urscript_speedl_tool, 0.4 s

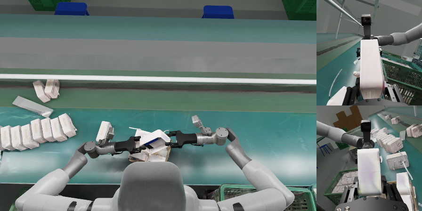R 61 983 295, -100 4 -4, -2 35 94, 42. L -53 1006 282, 98 -17 9, 2 -35 -94, 43. Camera 1258, 2 90 44, 100 -2 0

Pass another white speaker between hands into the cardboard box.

speedl(in_tool([-0.001, -0.001, 0.000, 0.00, 0.00, 0.00]), a=5) # right
rq_move(255) # right
speedl(in_tool([-0.001, 0.003, 0.001, 0.00, 0.00, 0.00]), a=5) # left
rq_move(67) # left
